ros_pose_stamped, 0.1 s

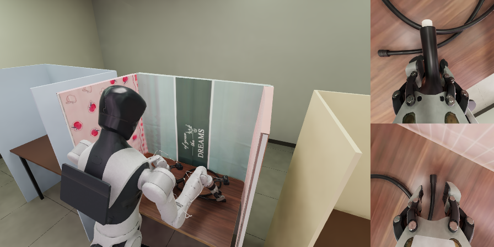R 450 -439 57, 27 -55 -79, -90 -44 0, 51. L 397 -98 74, 28 -34 -90, -54 -83 14, 36. Camera -482 -602 1079, 81 39 -44, 43 -90 0
right_pose: {position: {x: 0.4505, y: -0.4395, z: 0.0573}, orientation: {x: 0.803, y: -0.498, z: 0.277, w: 0.173}}
right_gripper: {position: 0.0506}
left_pose: {position: {x: 0.3974, y: -0.0976, z: 0.0738}, orientation: {x: 0.938, y: -0.265, z: 0.184, w: 0.128}}
left_gripper: {position: 0.0364}

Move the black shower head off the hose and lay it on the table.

right_pose: {position: {x: 0.4504, y: -0.4394, z: 0.0573}, orientation: {x: 0.803, y: -0.499, z: 0.277, w: 0.173}}
right_gripper: {position: 0.0502}
left_pose: {position: {x: 0.4000, y: -0.0972, z: 0.0824}, orientation: {x: 0.937, y: -0.264, z: 0.188, w: 0.128}}
left_gripper: {position: 0.0000}
